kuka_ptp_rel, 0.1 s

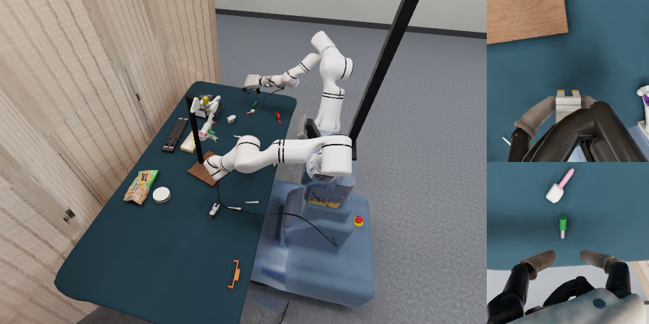R joints 14 -69 37 -98 -25 51 -86, 396 -508 111, 1 -37 -93, 99 -10 5, 29, tips 14 94 121, 4 122 151, -8 77 94, -25 82 78, -43 76 77. L joints -83 -95 16 -46 131 70 -4, 332 -15 78, -2 1 -100, -47 -88 0, 23, tips 18 95 116, 44 116 141, 34 76 79, 51 74 70, 61 81 51. Camera 133 785 1053, 15 -63 -76, -97 -24 0

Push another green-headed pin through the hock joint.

R: PTP_REL {A1 1.10, A2 -2.32, A3 -1.08, A4 3.33, A5 0.23, A6 0.56, A7 -0.59}
R: GRIP(29.9)
L: GRIP(0.0)
